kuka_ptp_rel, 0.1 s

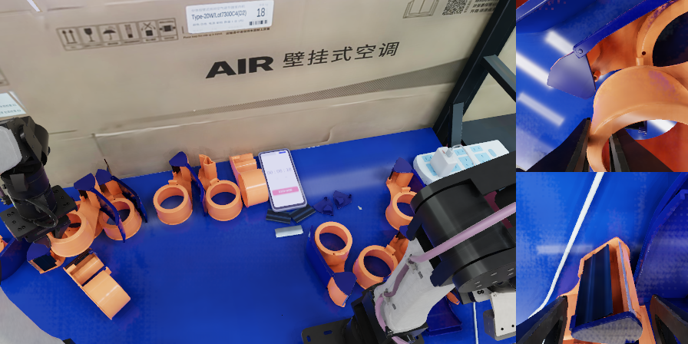R joints -89 89 43 -46 -18 89, 57 -450 49, 30 4 -95, -4 100 3, 62. L joints 6 98 67 -63 -10 -30, 275 285 96, -10 16 -98, 56 -81 -19, 12. Camera -123 -21 733, 59 -13 -80, -21 -98 0

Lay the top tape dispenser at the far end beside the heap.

R: PTP_REL {A1 -0.76, A2 -1.71, A3 3.35, A4 -5.43, A5 0.10, A6 -0.21}
R: GRIP(62.2)
L: PTP_REL {A1 -0.47, A2 -0.81, A3 3.39, A4 -3.87, A5 0.25, A6 0.36}
L: GRIP(0.0)
